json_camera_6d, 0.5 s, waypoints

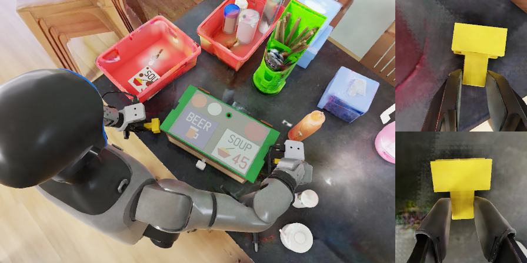R 261 125 790, 5 10 99, 98 17 -7, 20. L -175 -18 848, 61 15 78, 19 92 -33, 21. Camera 809, -1 -35 -94
{"right": {"position": [0.261, 0.125, 0.790], "rotation": [0.171, -0.981, 0.090, 0.984, 0.166, -0.065], "gripper": 0.020}, "left": {"position": [-0.175, -0.018, 0.848], "rotation": [0.770, -0.351, -0.533, 0.192, 0.924, -0.332], "gripper": 0.021}}

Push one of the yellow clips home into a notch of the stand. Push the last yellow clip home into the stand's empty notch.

{"right": {"position": [0.274, 0.105, 0.728], "rotation": [-0.022, -0.993, 0.118, 0.999, -0.025, -0.027], "gripper": 0.004}, "left": {"position": [-0.205, -0.023, 0.773], "rotation": [0.778, -0.210, -0.593, 0.024, 0.952, -0.306], "gripper": 0.005}}
